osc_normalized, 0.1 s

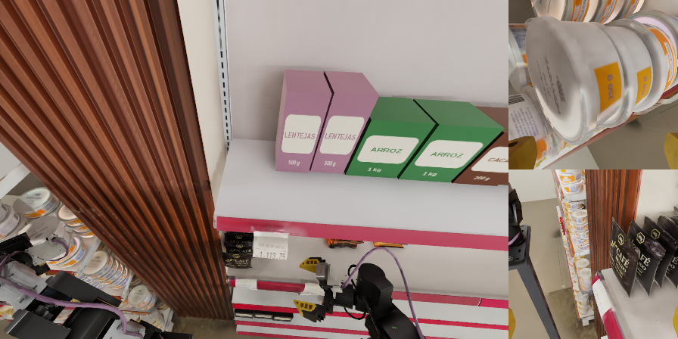R 149 -108 204, 24 94 -24, 97 -25 -2, 93. L 181 696 201, 60 49 -63, -48 -41 -78, 75. Camera -56 29 852, 71 3 -71, 6 -100 3

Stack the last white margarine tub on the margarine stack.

done
